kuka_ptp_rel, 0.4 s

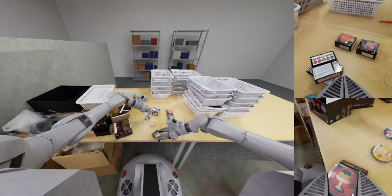R joints -64 -65 -33 -121 32 -32 32, 283 -72 43, 25 66 -71, 93 -36 1, 53. L joints 28 29 46 -77 -19 34 -45, 504 -27 98, 31 -69 -65, -91 -41 0, 0. Base. Camera -116 24 652, 84 0 -54, 1 -100 0

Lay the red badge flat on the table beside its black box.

R: PTP_REL {A1 2.32, A2 1.43, A3 0.01, A4 -3.75, A5 1.29, A6 -5.98, A7 -1.38}
R: GRIP(49.7)
